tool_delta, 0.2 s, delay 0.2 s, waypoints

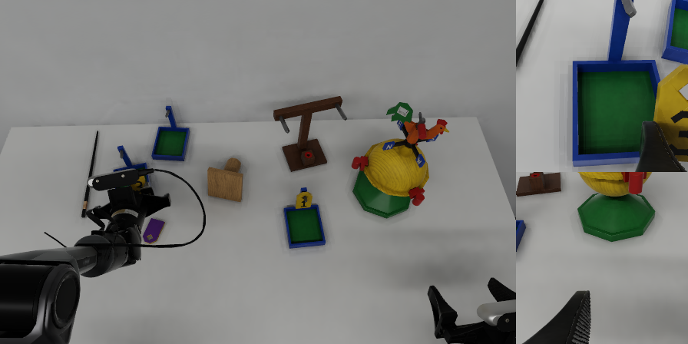R 341 650 164, -14 43 89, 99 4 13, 100. L -252 720 391, -12 57 81, 98 -4 17, 32. Camera 782, 0 86 52, 100 0 0

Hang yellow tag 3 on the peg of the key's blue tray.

R500500500 L527474527512526500497
